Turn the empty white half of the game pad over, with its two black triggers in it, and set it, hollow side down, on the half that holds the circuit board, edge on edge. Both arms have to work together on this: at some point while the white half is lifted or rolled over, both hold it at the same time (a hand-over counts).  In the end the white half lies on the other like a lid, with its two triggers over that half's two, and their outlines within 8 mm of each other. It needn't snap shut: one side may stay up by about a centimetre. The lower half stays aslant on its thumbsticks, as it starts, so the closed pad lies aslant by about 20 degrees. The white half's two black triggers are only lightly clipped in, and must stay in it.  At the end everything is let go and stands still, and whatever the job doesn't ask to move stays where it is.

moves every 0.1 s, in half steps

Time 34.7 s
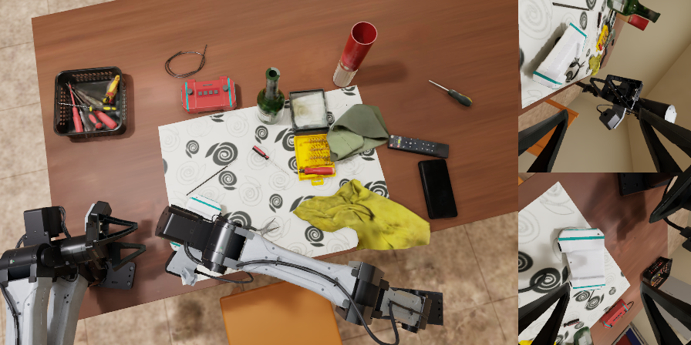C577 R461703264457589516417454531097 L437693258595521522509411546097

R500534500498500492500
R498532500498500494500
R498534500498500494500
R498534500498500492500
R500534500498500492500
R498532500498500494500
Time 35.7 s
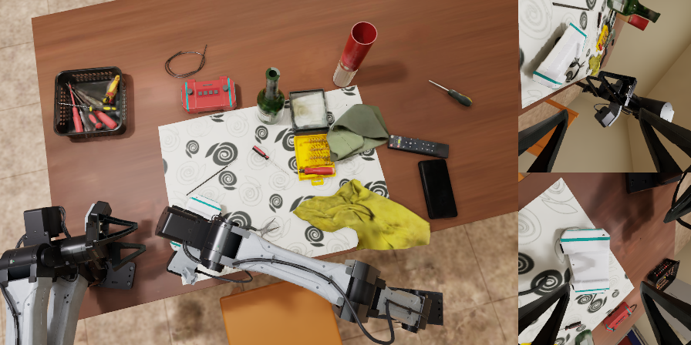C577 R461707264459590515416457531097 L437693258595521522509412546097

hold
hold
hold
hold
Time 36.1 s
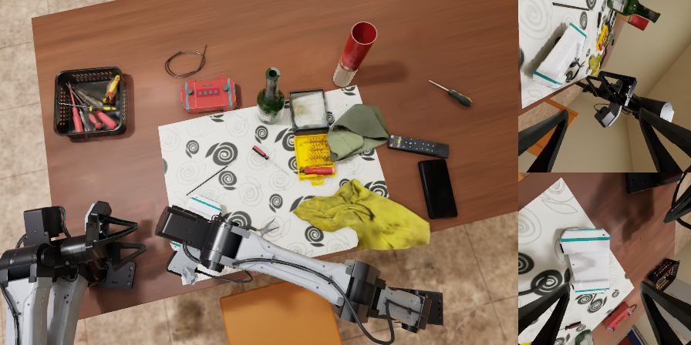C577 R461707264459590515416457531097 L437693258595521522509412546097

hold
hold
hold
hold
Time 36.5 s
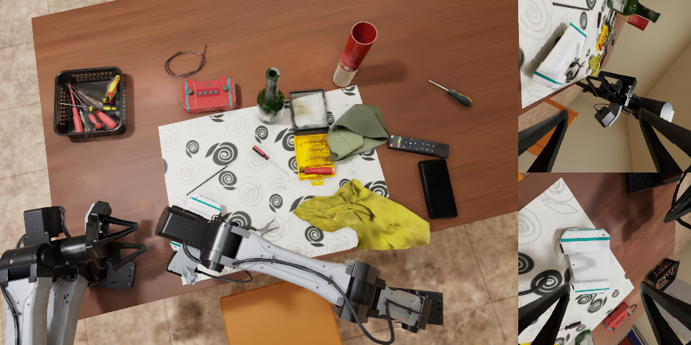C577 R461707264459590515416457531097 L437693258595521522509412546097

hold
hold
hold
